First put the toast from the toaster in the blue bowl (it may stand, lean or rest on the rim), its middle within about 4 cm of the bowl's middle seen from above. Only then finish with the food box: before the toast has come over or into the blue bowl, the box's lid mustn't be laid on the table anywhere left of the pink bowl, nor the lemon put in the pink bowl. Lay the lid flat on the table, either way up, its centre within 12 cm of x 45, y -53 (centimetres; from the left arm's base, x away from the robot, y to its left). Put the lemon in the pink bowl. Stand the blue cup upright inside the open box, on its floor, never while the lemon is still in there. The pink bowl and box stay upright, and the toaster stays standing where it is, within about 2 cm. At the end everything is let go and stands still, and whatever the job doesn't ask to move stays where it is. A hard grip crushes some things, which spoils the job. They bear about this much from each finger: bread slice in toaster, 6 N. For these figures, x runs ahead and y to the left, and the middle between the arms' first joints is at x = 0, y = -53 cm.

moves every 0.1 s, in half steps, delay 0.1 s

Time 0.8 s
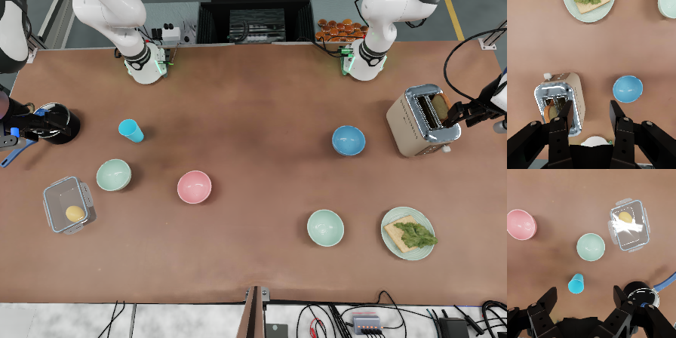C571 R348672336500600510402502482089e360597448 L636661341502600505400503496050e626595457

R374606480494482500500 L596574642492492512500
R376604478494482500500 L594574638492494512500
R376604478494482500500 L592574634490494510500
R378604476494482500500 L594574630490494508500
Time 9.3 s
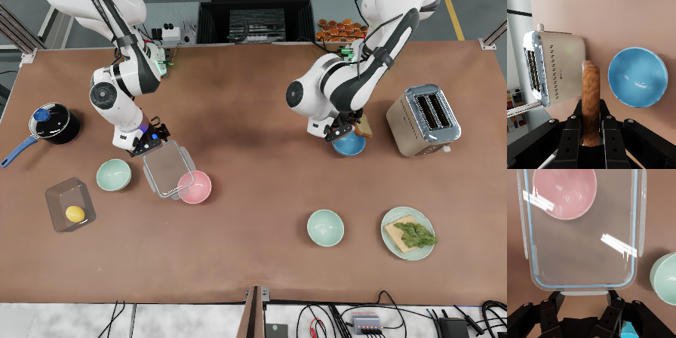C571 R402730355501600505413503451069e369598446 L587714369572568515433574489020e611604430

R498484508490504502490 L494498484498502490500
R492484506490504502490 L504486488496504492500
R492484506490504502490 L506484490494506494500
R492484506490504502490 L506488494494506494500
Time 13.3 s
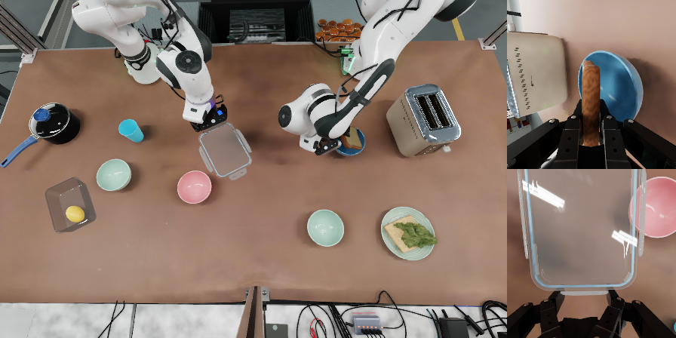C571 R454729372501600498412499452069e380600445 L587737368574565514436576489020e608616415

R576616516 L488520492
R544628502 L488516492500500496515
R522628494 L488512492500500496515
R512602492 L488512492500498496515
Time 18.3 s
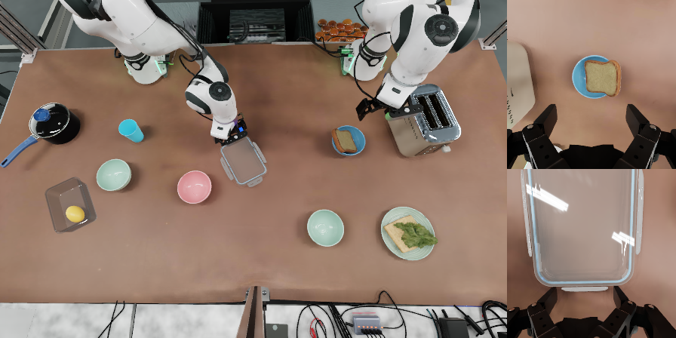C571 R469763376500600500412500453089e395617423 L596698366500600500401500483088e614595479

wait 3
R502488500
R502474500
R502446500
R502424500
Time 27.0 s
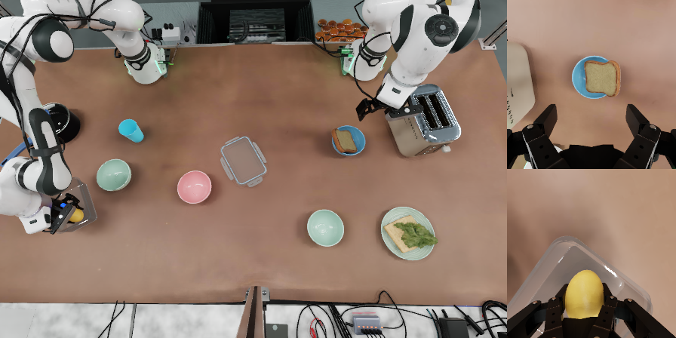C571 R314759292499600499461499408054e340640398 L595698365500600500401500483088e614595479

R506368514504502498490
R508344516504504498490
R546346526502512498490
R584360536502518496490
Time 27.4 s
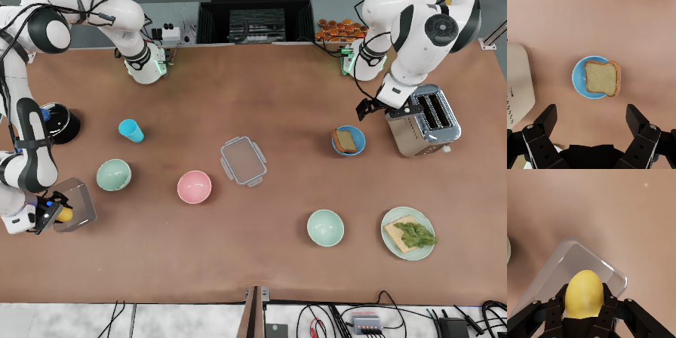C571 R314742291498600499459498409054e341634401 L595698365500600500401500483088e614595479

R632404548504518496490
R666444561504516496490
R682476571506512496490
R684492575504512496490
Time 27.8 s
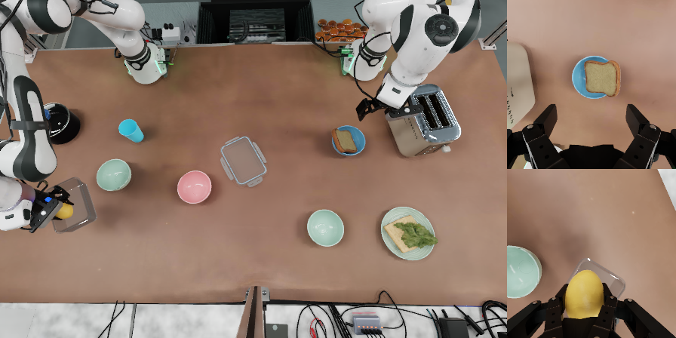C571 R331727292498600499451498413054e348625407 L595698365500600500401500483088e614595479

R676498573502512496490
R670498571500514496490
R666496569500514498490
R664494569500514498490
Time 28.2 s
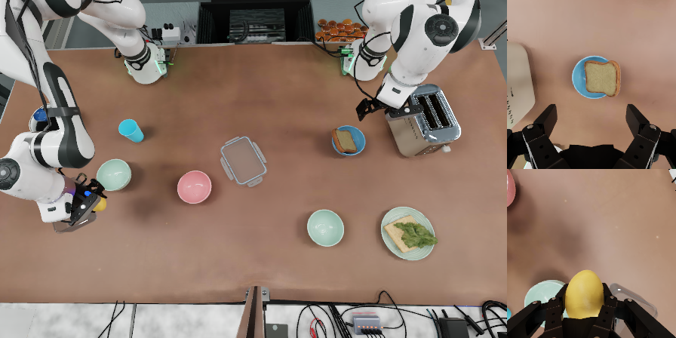C571 R359727298499600501446500416054e357618411 L595698365500600500401500483088e614595479

R664492567500514498490
R662492565500514498490
R660492563498514498490
R658494561498514500490
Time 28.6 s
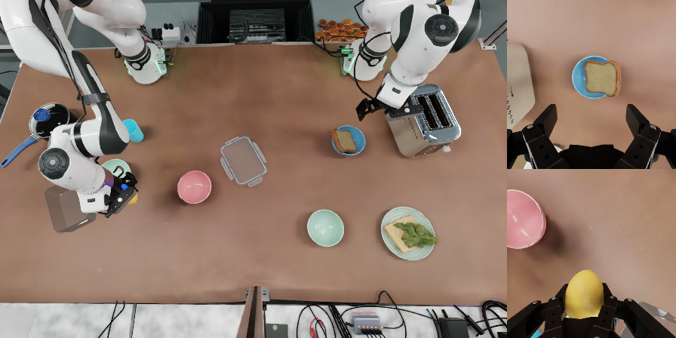C571 R386727305500600501440501420054e365615414 L595698365500600500401500483088e614595479

R656496559498512500490
R656498559500512500490
R652504556500512500490
R646512552500512500490
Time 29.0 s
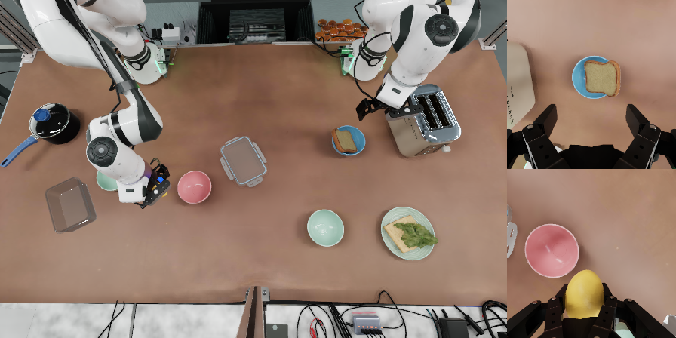C571 R410726311500600501435501424054e372615415 L595698365500600500401500483088e614595479

R624528542500512500490
R604542530500512500490
R566548514500510500490
R536550502500510500490
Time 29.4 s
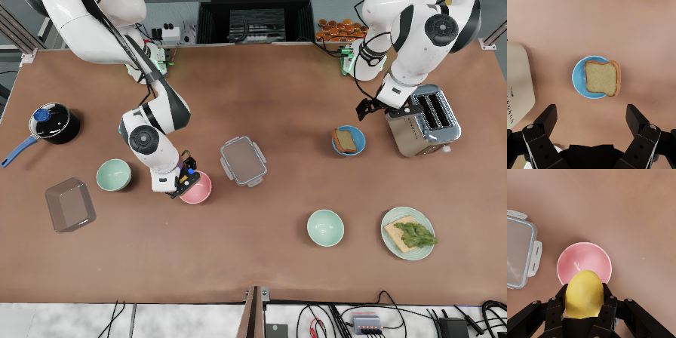C571 R433729319499600500429500429054e380616416 L595698365500600500401500483088e614595479

R514534494500506498490
R502518492
R498506492
R498498496
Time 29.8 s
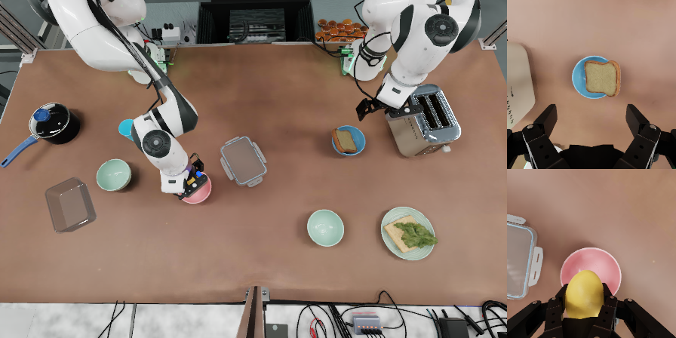C571 R437735319500600501427500431054e382619414 L595698365500600500401500483088e614595479

hold
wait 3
R498514502
R496528502
R494556504
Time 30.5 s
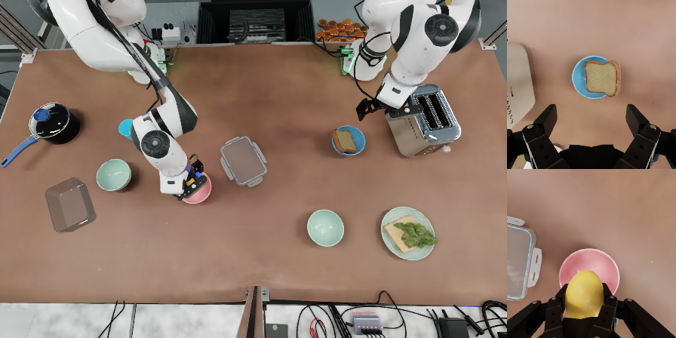C571 R436735318500600500427500432054e382619413 L595698365500600500401500483088e614595479

R492582504
R490596506
R488598506
R490580506
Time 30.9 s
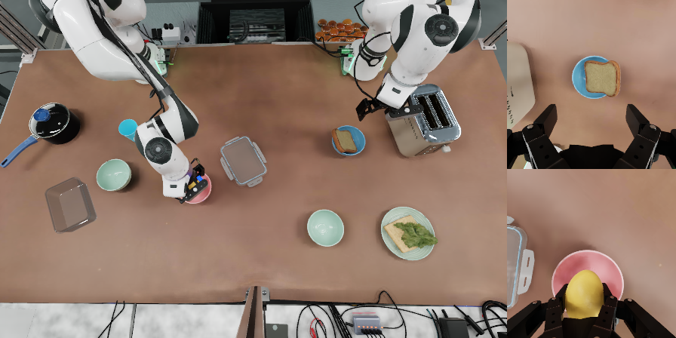C571 R436745318501600500427501432054e382623410 L595698365500600500401500483088e614595479

R494560506
R496542506
R498530506
R498518506
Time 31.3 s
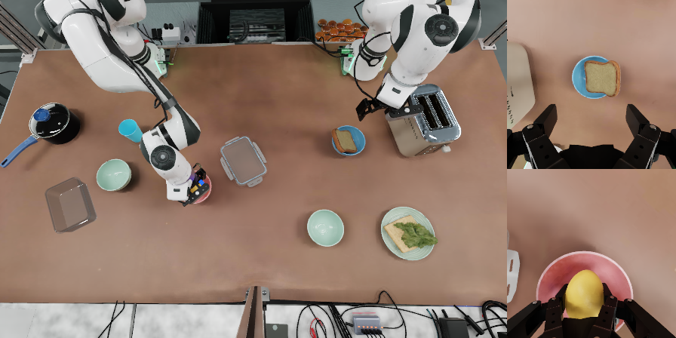C571 R435755318501600501427501432054e383627406 L595698365500600500401500483088e614595479

R498510506
R496504506498500502515
R496502504498500502515
R496502506498500502515
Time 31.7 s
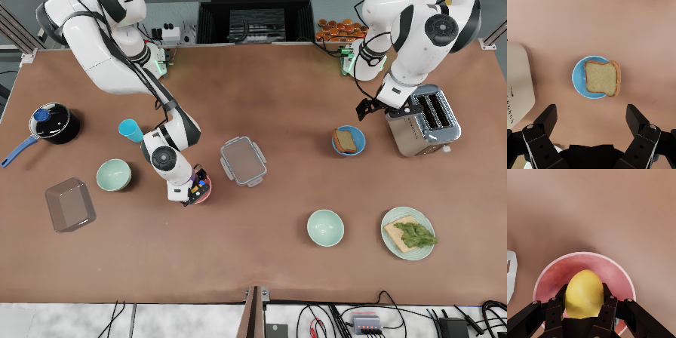C571 R435756318501600501427501432056e383628406 L595698365500600500401500483088e614595479

R496504508500500502511
R498504508
R498502506
R498500504
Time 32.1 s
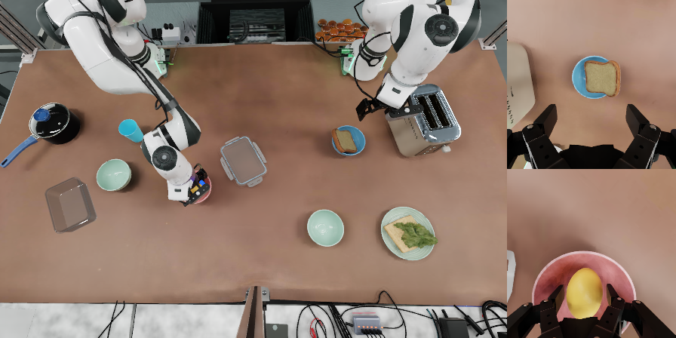C571 R435757318501600501427501432069e383628406 L595698365500600500401500483088e614595479

hold
R498496502
R498496502
R500496502
R500480502
R500466502
R500432502
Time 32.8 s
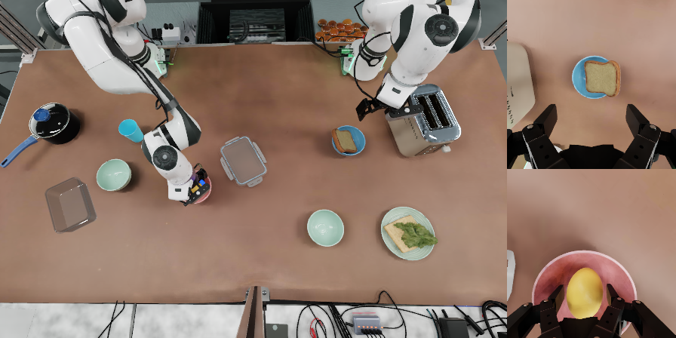C571 R435757318500600500427500432069e383627407 L595698365500600500401500483088e614595479

R498404506
R488378518
R482362526508500498500
R448388556510500494469
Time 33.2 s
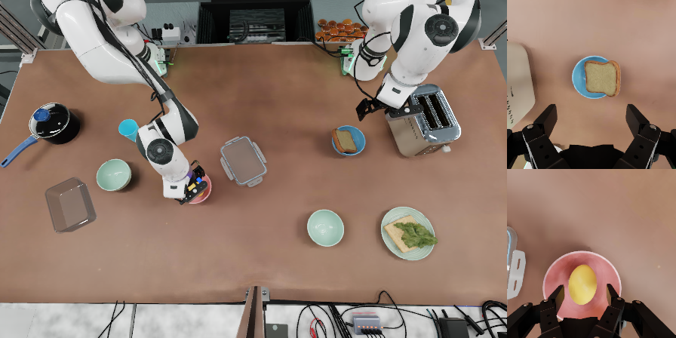C571 R434744317499600498427498432069e382622411 L595698365500600500401500483088e614595479

R414422580512498492469
R386460600512496490469
R370482612512496492486
R372492612508496490500
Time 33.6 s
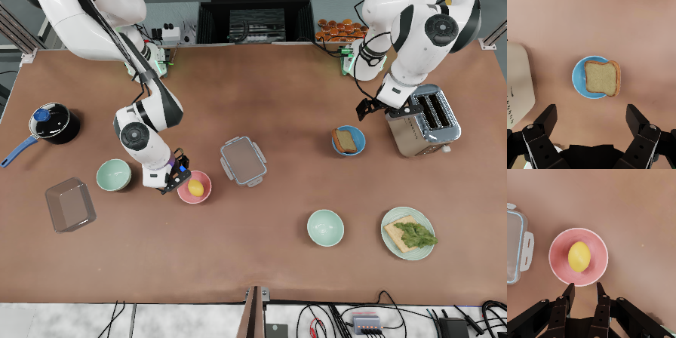C571 R421732325500600501426501433038e376611421 L595698365500600500401500483088e614595479

R380494610506496490500
R384492608504496490500
R386490606504496490500
R386490602502498490500
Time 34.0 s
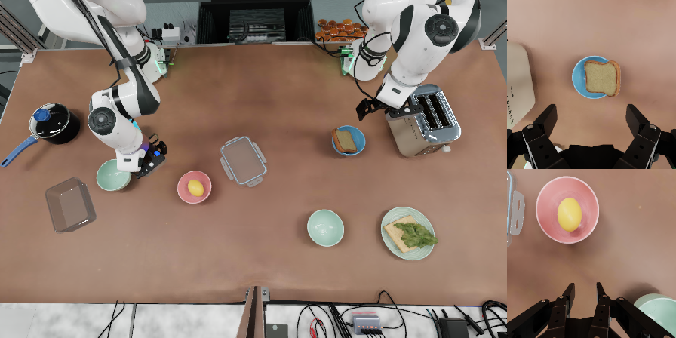C571 R401732339502600505426505433038e369603433 L595698365500600500401500483088e614595479

R384488598502498490500
R382488596502498490500
R384488594502496490500
R384488590500496490500
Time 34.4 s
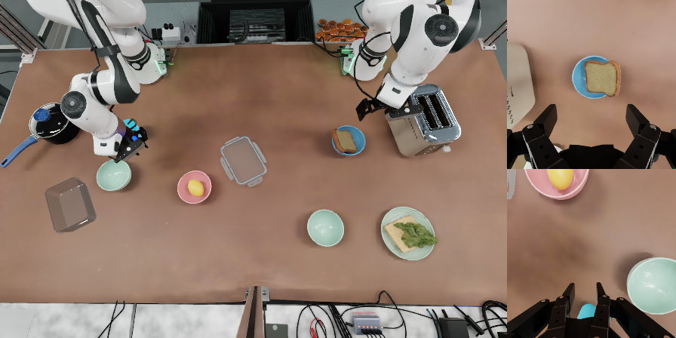C571 R381732354504600508426508433038e366598446 L595698365500600500401500483088e614595479

R386490588498496490500
R396490582498496490500
R406492576498498490500
R432494556498498492500
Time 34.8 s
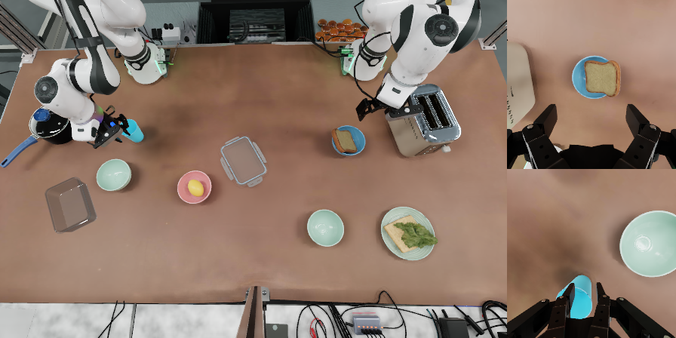C571 R362733368506599510426511433038e363595457 L595698365500600500401500483088e614595479

R454496538500496492500
R482494518498496492500
R496494504498496494500
R504492496498496494500
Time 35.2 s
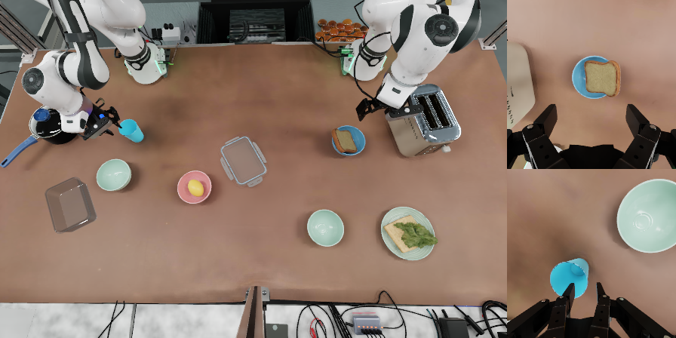C571 R354733375508599510426513434038e362595462 L595698365500600500401500483088e614595479

R506490492498496494500
R506490492498496494500
R506490492498496494500
R504490492498496494500
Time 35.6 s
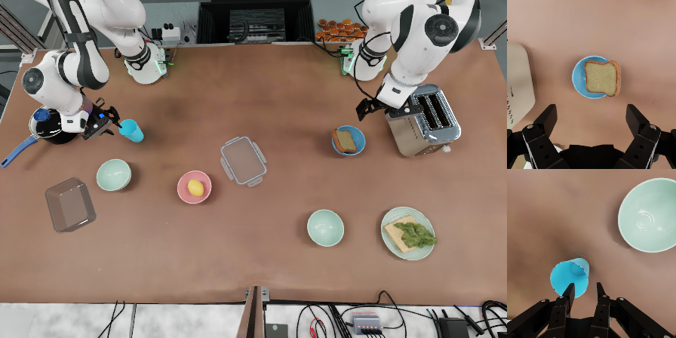C571 R354733375508599510427513433038e362595462 L595698365500600500401500483088e614595479

R502490492
R502492494
R502494496
R504496498
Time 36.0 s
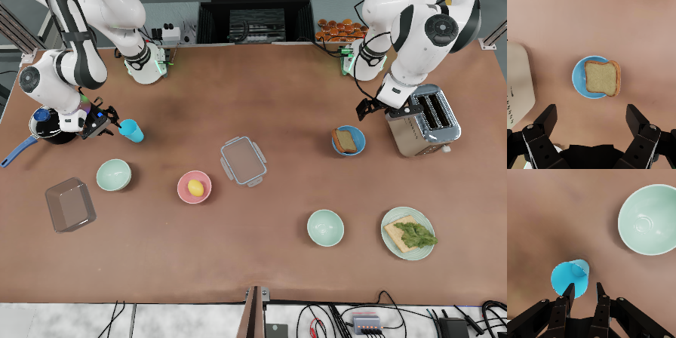C571 R354732374510599509428513432038e362595463 L595698365500600500401500483088e614595479

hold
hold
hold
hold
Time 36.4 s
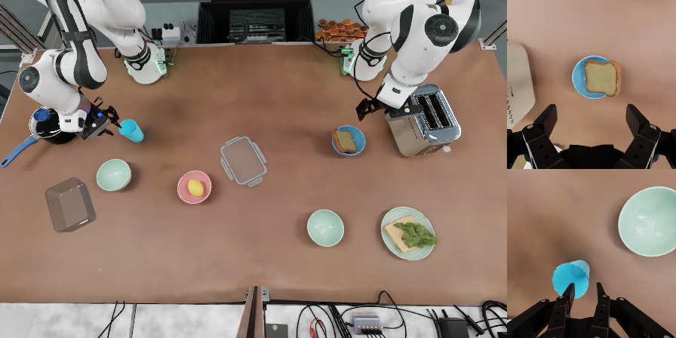C571 R355732374510599509428514432038e363595463 L595698365500600500401500483088e614595479

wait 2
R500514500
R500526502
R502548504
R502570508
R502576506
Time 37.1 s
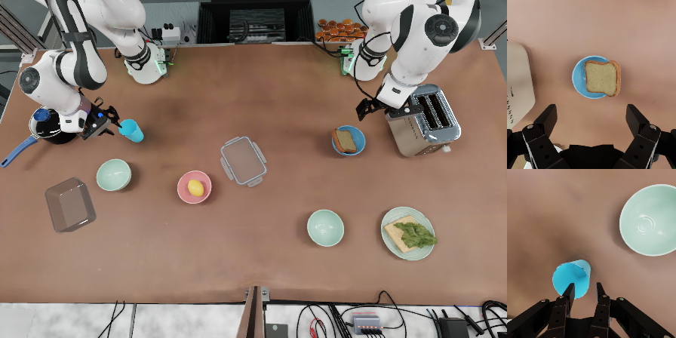C571 R355733375511599510428515432038e362595462 L595698365500600500401500483088e614595479

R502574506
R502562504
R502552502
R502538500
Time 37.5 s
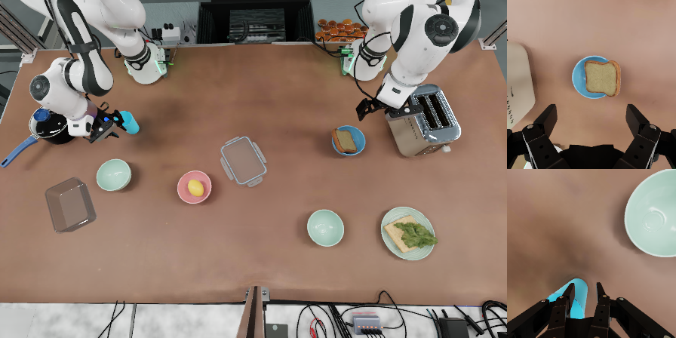C571 R355741376511599511428516433038e361596456 L595698365500600500401500483088e614595479

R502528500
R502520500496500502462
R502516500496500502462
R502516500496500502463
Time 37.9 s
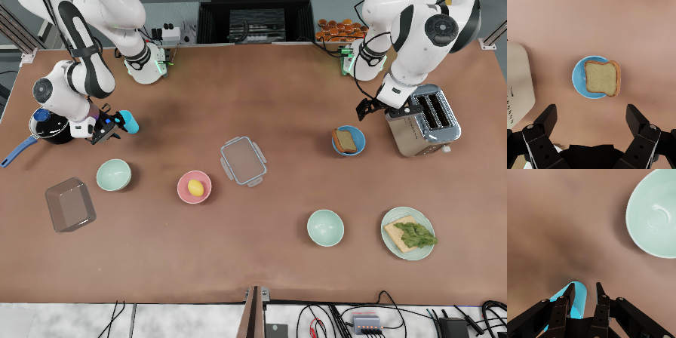C571 R355744376511599511428515433028e361596453 L595698365500600500401500483088e614595479

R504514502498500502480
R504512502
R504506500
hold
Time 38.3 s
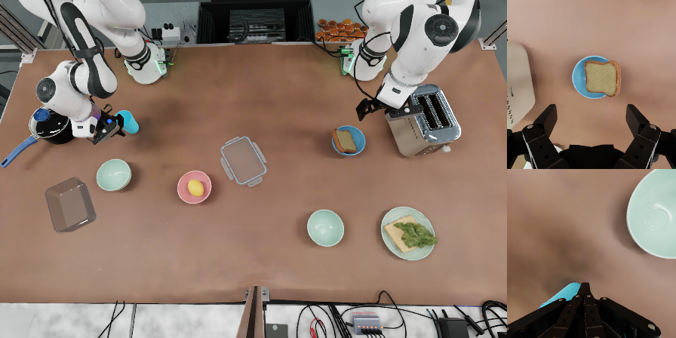C571 R355745376510599510428514432000e361596453 L596698365500600500401500483088e614595479

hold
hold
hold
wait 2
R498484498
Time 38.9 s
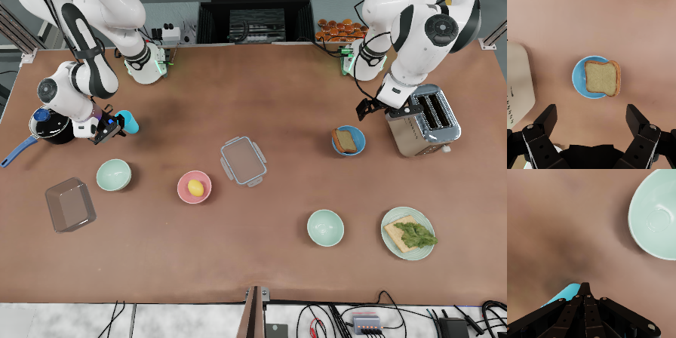C571 R355746376510599510428514432000e361596452 L596698365500600500401500483088e614595479

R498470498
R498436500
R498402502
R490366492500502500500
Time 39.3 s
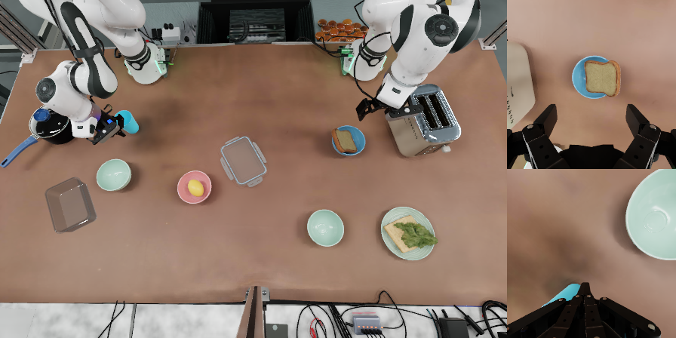C571 R355743375511599509427514433000e361596454 L596698365500600500401500483088e614595479

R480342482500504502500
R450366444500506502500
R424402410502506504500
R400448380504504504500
